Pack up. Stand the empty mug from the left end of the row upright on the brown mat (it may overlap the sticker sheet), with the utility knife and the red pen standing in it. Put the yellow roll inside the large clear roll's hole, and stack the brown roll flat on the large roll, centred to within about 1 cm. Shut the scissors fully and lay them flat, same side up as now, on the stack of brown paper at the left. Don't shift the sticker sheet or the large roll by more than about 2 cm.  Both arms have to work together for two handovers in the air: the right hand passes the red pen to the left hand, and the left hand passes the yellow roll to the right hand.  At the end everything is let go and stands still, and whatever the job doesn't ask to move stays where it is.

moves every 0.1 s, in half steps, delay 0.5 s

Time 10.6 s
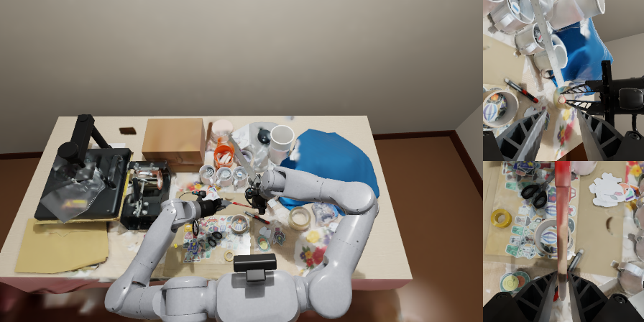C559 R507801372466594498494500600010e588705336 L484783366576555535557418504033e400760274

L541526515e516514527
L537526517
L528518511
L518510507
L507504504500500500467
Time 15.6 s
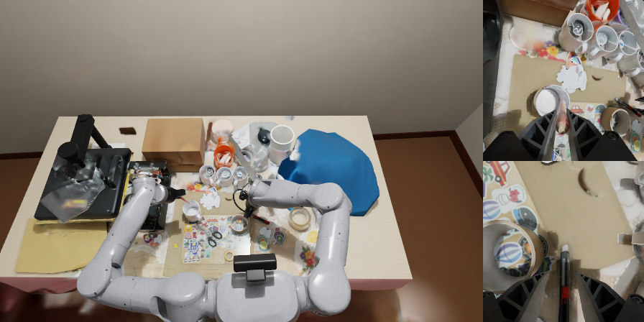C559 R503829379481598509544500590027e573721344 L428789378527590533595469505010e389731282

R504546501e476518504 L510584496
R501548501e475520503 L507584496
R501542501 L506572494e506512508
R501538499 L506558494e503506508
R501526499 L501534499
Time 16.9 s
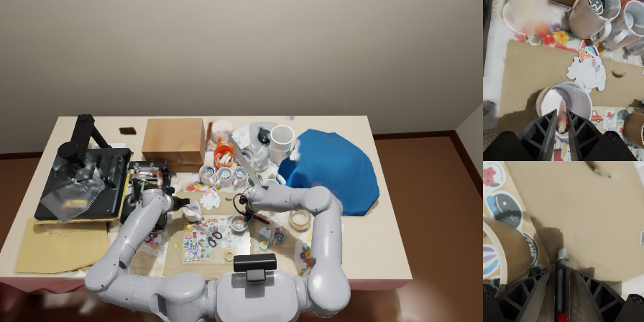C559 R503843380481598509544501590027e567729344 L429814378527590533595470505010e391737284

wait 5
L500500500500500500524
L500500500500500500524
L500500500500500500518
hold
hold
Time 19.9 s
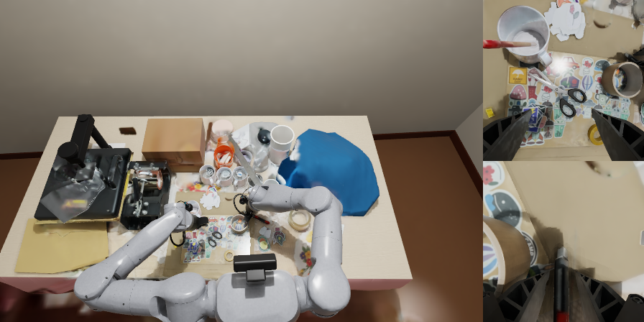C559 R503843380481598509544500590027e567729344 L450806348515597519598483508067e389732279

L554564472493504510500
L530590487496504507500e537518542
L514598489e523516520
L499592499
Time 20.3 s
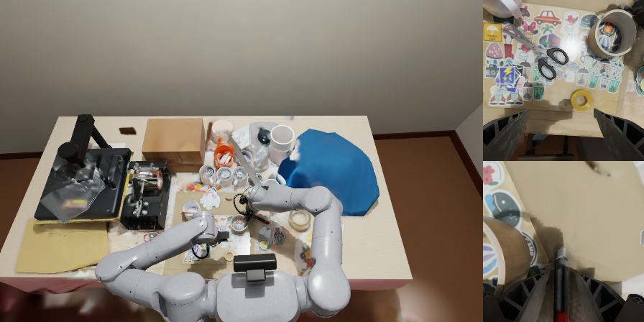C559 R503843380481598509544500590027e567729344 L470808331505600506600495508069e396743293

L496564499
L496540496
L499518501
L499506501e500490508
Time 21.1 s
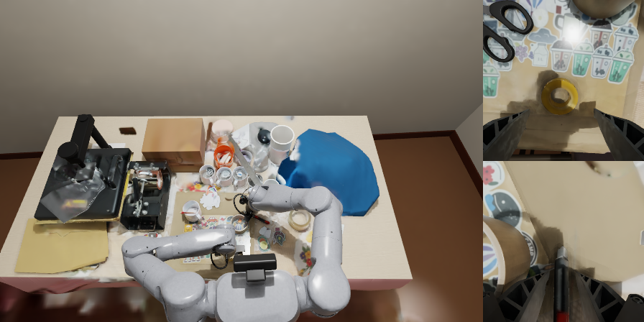C559 R503843380481598509544500590027e567729344 L481833325500600499600500506069e407750306

hold
hold
R500500500500500500473 L499504504
R500500500500500500473 L499510507
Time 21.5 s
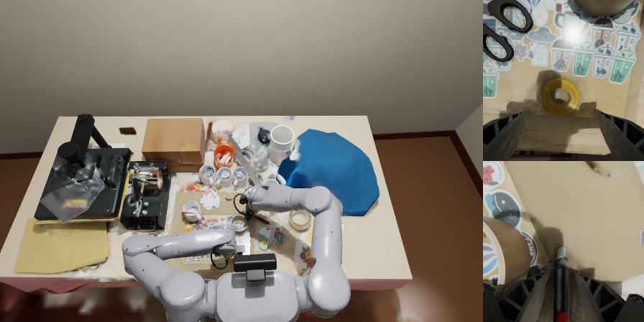C559 R503843380481598509544500590027e567729344 L481834325500600499600500506069e407749307

R500500500500500500487 L497522508
R500500500500500500487 L497530506
R500498500500500500487 L497534500e507498510
R500496500 L499534499e507498510
R500474500 L497524503
R499454501 L499516501
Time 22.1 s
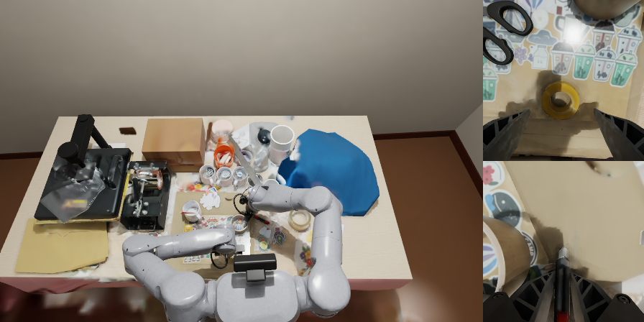C559 R503843380481598509544500590014e567729344 L481835326500600500600500506069e407750308

R497416506 L499508499
R497390506 L500504497
R490372510504498504490
R486368509506498506490 Le500490508
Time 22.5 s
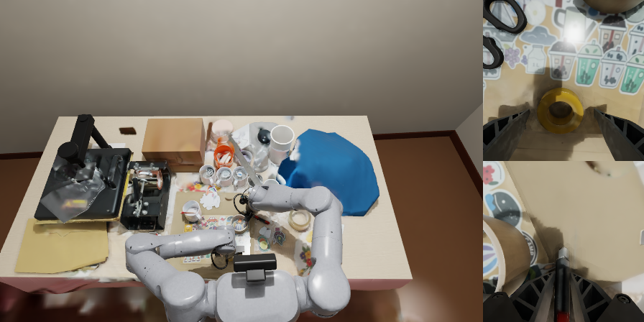C559 R504842380481598509544501590014e567728344 L481841327500600500600500506069e408750309

R458392509509498517490e517432489 Le501488510
R431416510514496528490e511458491
R401454506519494541490
R373478506520494554490
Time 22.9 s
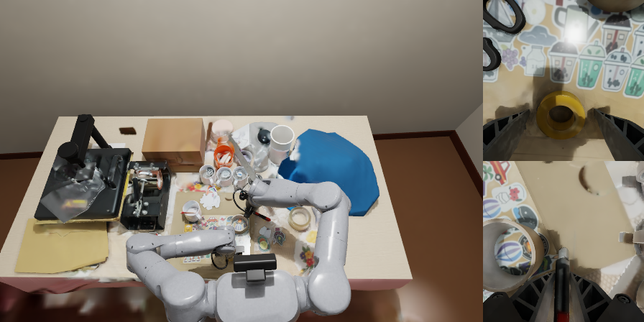C559 R503826379481598508544501590014e572718344 L481843327500600500600500506069e409750309

R370494498519492555490
R371496496519492552490
R370484498519494552490
R371474496519492552490 Le500488508
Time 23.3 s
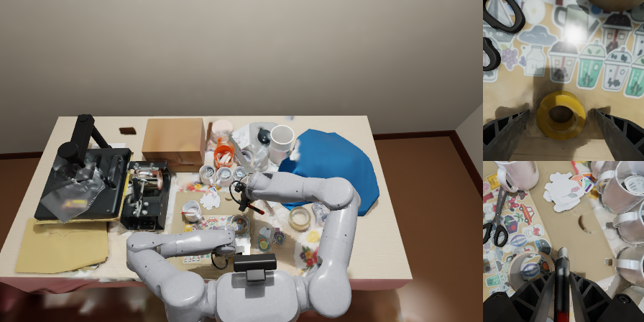C559 R492806381466593515542501591014e575709342 L481843327500600500600500506069e409750310

R368462496519492552490 Le501488510
R368456496517492554490
R381458495516492547490
R395466495514494540490
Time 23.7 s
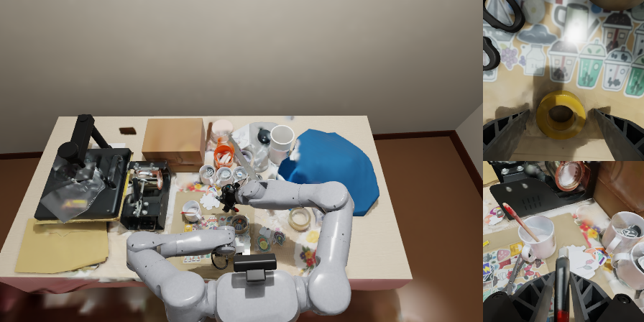C559 R465802383431568526537501593014e573720343 L481843326500600500600500506069e409749310

R426476495509496528490
R453488493503498517490
R479494499501500507490
R490496499
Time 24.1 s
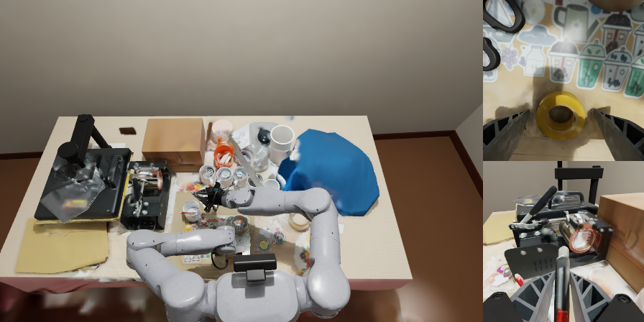C559 R440793384410533529531500595014e562733344 L481843327500600500600500506069e409748311

R496498499
hold
hold
hold
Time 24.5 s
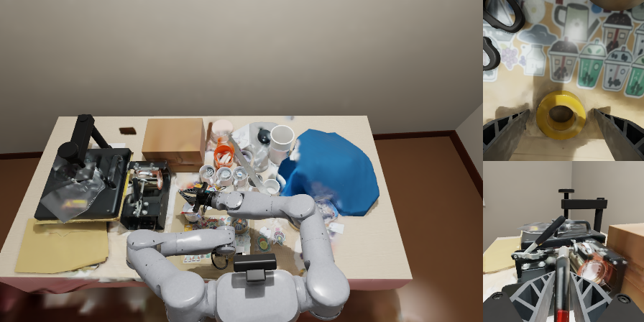C559 R427788384405515529529500596014e552741342 L481843326500600500600500506069e409748311

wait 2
R500510500
R501522501
R503548500
R506570500
R506584500
R506584500
R504572499
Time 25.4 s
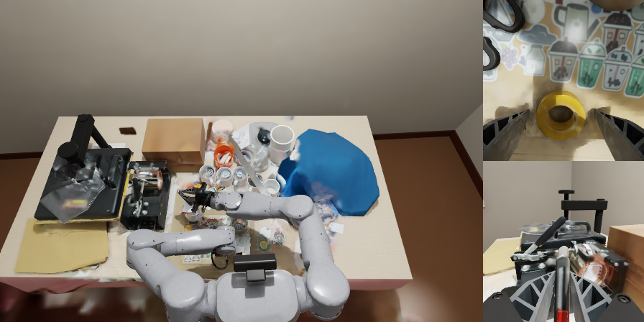C559 R426789384405514529529500596014e551743341 L481843326500600500600500506069e409748312

R503558497
R500536497
R500522497
R499508499
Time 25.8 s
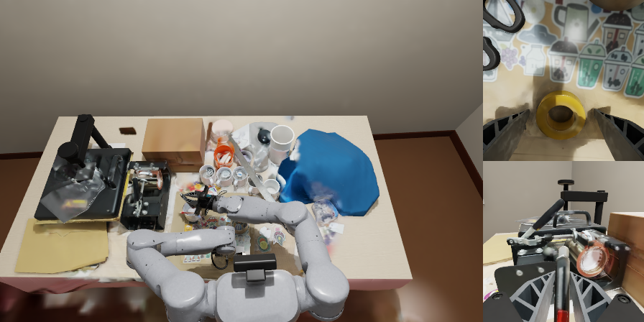C559 R428802385405514529529500596014e547750338 L481843326500600500600500506069e409748312

R499504499
hold
hold
hold
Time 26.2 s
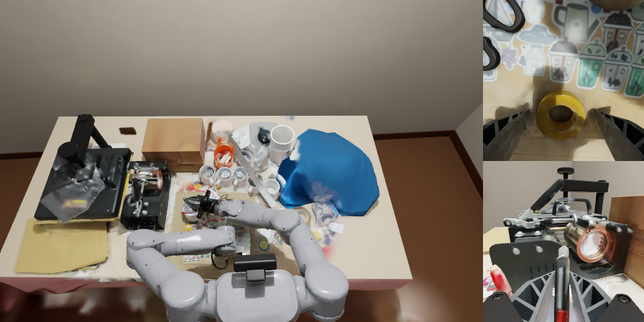C559 R428812385405514529529500596014e542756333 L481843326500600500600500506069e409748312

hold
L500500500500500500460
L500500500500500500460
L500500500500500500460
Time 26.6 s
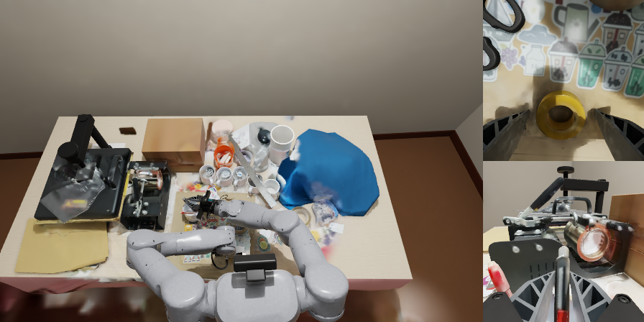C559 R428812385405514529529500596014e541757333 L481843326500600500600500506069e409748312

L500500500500500500460
L500500500500500500460
L500500500500500500460
hold
hold
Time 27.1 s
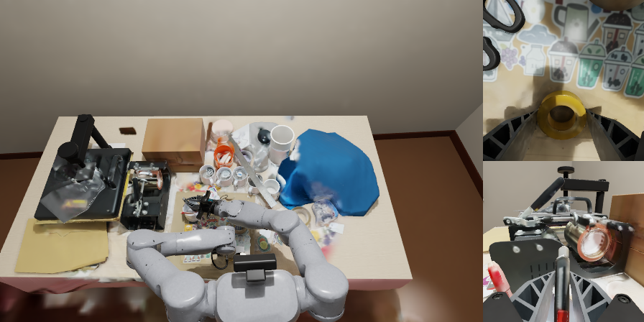C559 R428812385405514529529500596014e541757333 L481843326500600500600500506050e409748312

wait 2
R500500500500500500515 L500490500
R500500500500500500515 L500482500
R500500500500500500512 L499452501
L497426503
R511494497 L499396507
R523490494 L499376507
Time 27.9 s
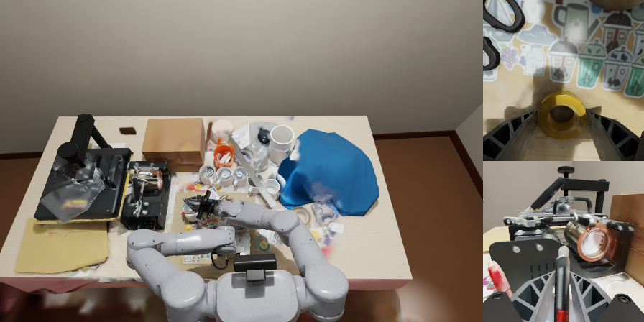C559 R428812385405514529529500596015e541757333 L481843326500600499600500506050e409748312

R551478488501498501500 L489380517504500493490
R575470481501496501500 L475394526506500489490
R603466476501492501500 L437428541506498480490
R620460470501490504500 L414454553506498472490e423440376
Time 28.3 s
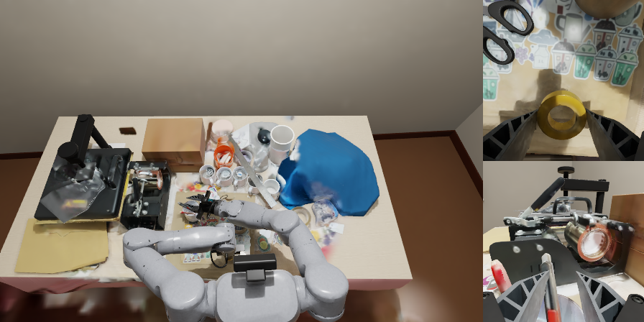C559 R428812385405514529529500596027e542756333 L481831325499600498600501506050e407743311

R631460467501488504500 L386478561503492466490
R634462464501486504500 L374492567504492462490
R633462466501488504500 L365498568503492463490
R630462466501488504500 L366498564500492463490
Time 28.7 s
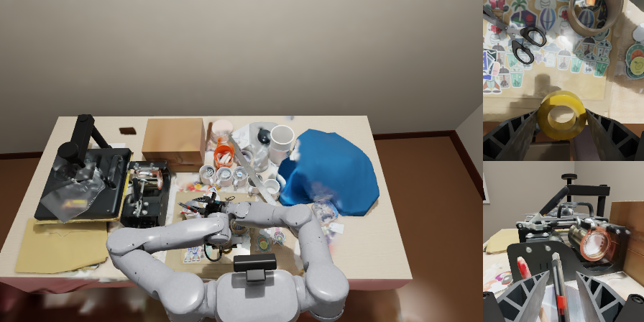C559 R438808380404513526526501597027e555752337 L478809328507600499600493504050e399733305

R629462464501488504500 L370498566506490463490
R581478484 L415500537500494480490
R579478486500496503500e562486460 L410494540497500475490e510436555
R602464463501488507500e576482446 L394484556501502467490e516446578
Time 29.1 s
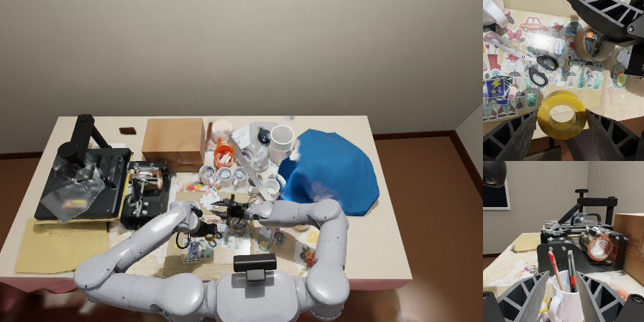C559 R463800371401509515515501599027e578743337 L458804340535594501594465502050e388724283

R633462463501490507500 L357482564500500466490e524460595
R621466468501490504500 L373484551500498472490e526472588
R609468473501492504500 L394486536499500479490e527482581
R576476483501496501500 L427490520499500490490e521486558
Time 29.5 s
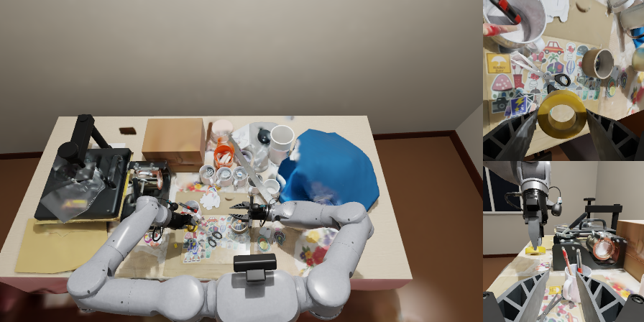C559 R483794364400506507507501600027e596736331 L442804349554584504584446505050e388720278

R549484490501498501500 L460498509e513488532
R523490497e514504480 L489502500
R507498501e507506487
hold
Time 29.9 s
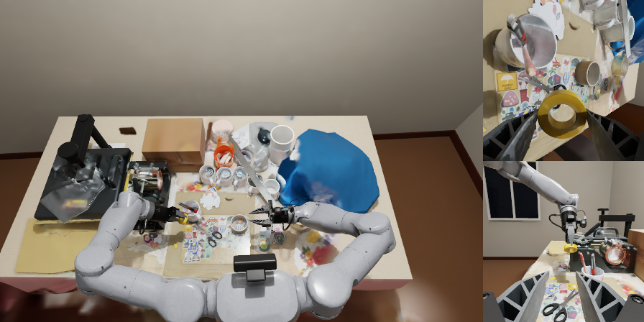C559 R506787355400501496496500600027e609732320 L428803358569572505572431504050e390715289

hold
hold
hold
L513498499499500496490
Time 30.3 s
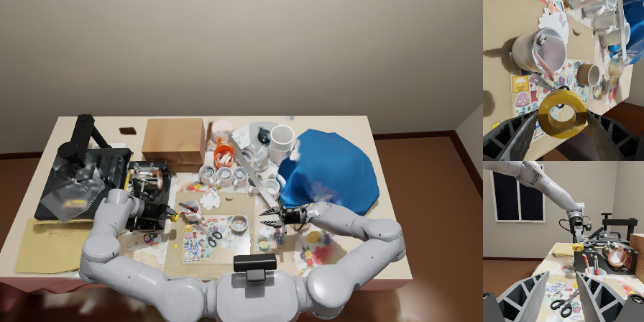C559 R514784352400500494494500600027e614730314 L421802360571571505571429504050e392713296

L528494497500500492490
L564488496500502483490
L590484494501502476490e501500501
L615480492503500469490
L630478488500502466490
L633476485501502465490
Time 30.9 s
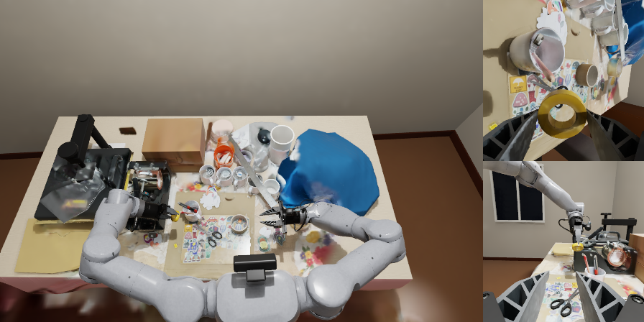C559 R514784352400500494494500600027e614731314 L423801360572569505569428504050e392713296

L630478488503502466490
L629478487500502466490
L630478485500504466490
L633478485500504466490
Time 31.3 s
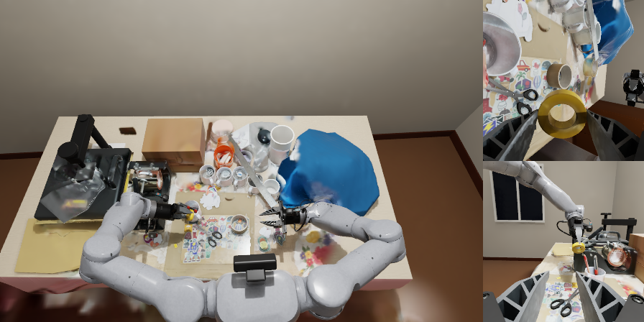C559 R514784352400500494494500600027e614731314 L443797359584554506554416503050e393714296

L637476484500502463490e523550537
L624478485501502467490e524556532
L607482485500502472490
L576488491500502480490
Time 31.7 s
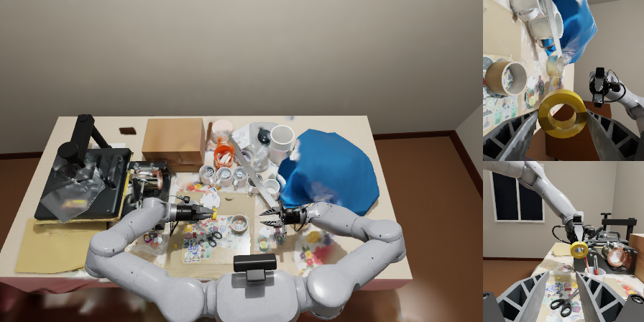C559 R514784352400500494494500600027e614731314 L469791358595531507531405501049e395717301

L551492491499502487490
L523496497500500494490
L507498499
hold
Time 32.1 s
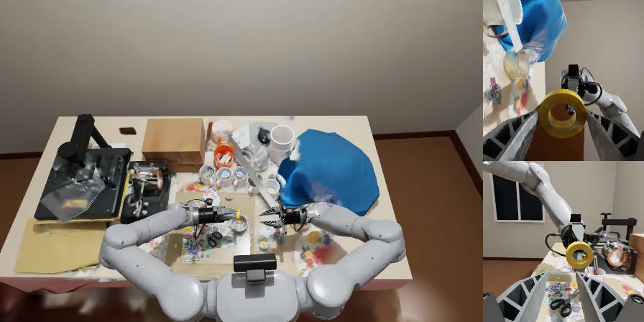C559 R514784352400500494494500600027e614731314 L494786357599508507508400500049e399725308

hold
R496500501
R490500501
R477500500
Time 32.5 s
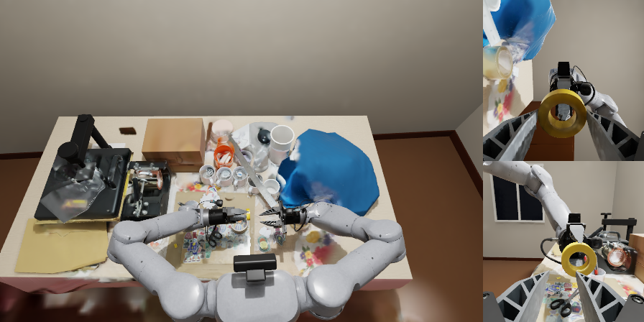C559 R514784352400500494494500600027e614731314 L503785356600501506501400500049e403729312

R467500499
R459500499
R456500499
R462500496e490516507
R469500494e493516504
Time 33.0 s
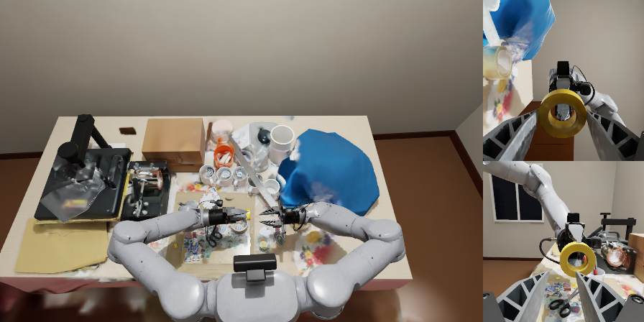C559 R513784353400500495495500600027e613731315 L503785356600500507500400500049e403729312

R479500496
R484500496
R493498499500500500473
R497500497500500500473
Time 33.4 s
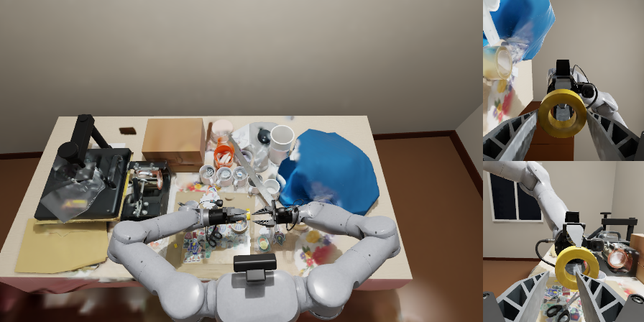C559 R505784353400500495495499600027e611732318 L503785356600500506500400500049e403729312

R499500499500500500486
R500500500500500500489
R500500500500500500489
R500500500500500500489
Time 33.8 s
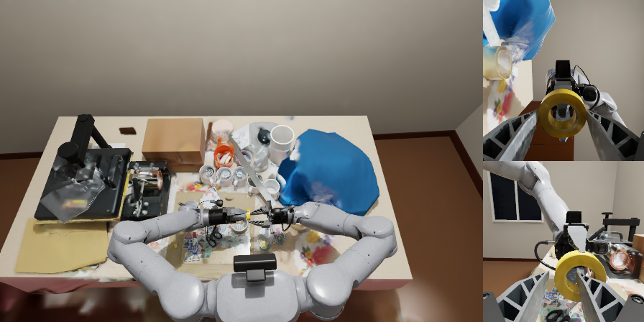C559 R502784353400500495495500600021e610734318 L503785356600500506500400500049e403729312

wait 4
L501500499499502499523
L501500499499502499523
L500502500500500500519
hold
hold
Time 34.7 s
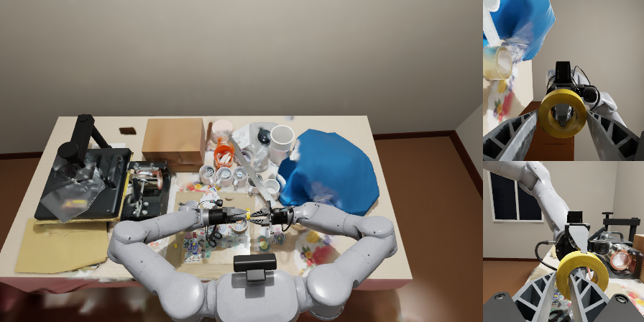C559 R501784352400500494494500600012e610734318 L503785356600500507500400500049e403729312

hold
hold
L496500501
L492500500
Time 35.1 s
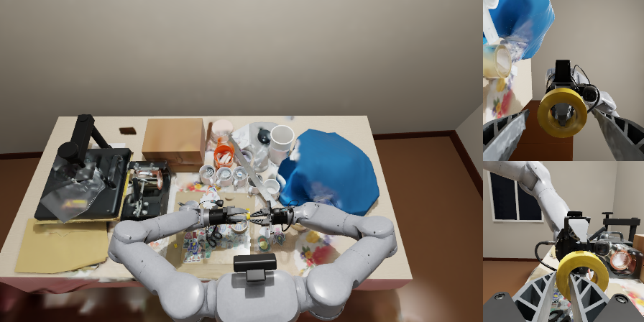C559 R501784352400500494494500600012e610734318 L504785355600500506500400500071e403729313

R506500500 L479502499500498503500
R513500501 L466506497497496506500
R535506507500500492490 L456518496492490517500
R554514511497502483490 L450530493487484530500
R575526518498506465490 L452538492482474541500
R588538519498508451490 L456546490479468550500e454470412
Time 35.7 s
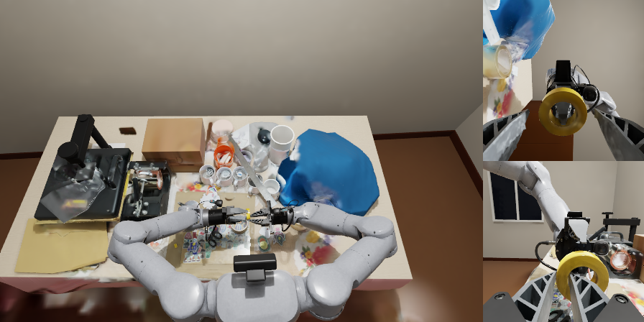C559 R502784352400500494494500600012e610733318 L502785355600500506500400500071e402729312

R592540529500512441490 L462544485478468551500e463480415
R591546531498512434490 L463542489478466551500
R588542531498510434490 L467540487478468551511
R585540531497510435490 L467542485478470551511
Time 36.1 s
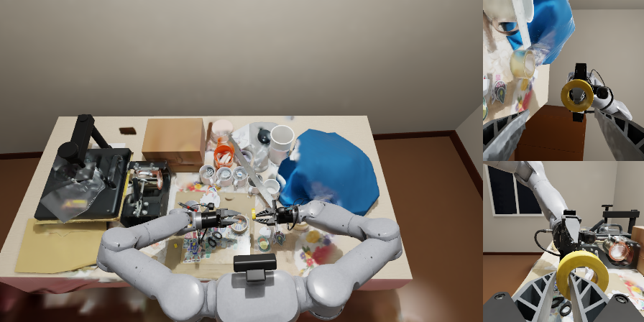C559 R509787353401510494494502600012e613730314 L493792355597519515518402509071e396724304

R582542528497510435490 L470544485478472551507
R581544527497508435490 L472548483476472550500
R579544525497506435490 L473548482476472552500e527514566
R581548527497506432490 L472550483475472554500e539528583
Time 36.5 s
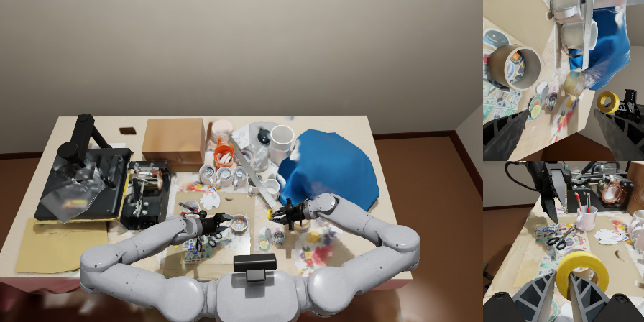C559 R528799357416554499503506600012e620722306 L483804353575559530550420534073e390720290

R575544524497506438490 L479554479475472551500
R567540521497504443490 L474558483478472551500
R545530517497502460490 L482556487482480541500e564548578
R526520511498500476490 L487552490483486531500e553560549
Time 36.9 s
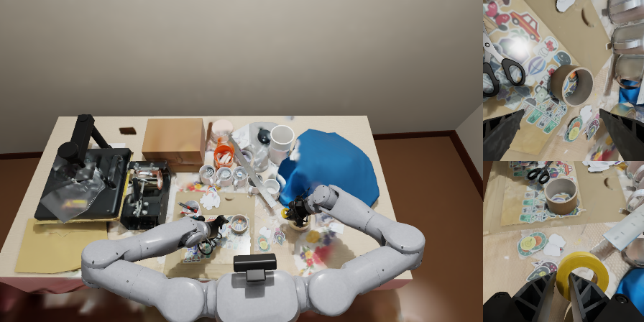C559 R547809363451587501513506599012e619718307 L474815350537588531564452560082e392718296

R513510504500500489490 L496542490489490517500
R503504500 L503530497496496507500
L501514499
L501504499e499516493
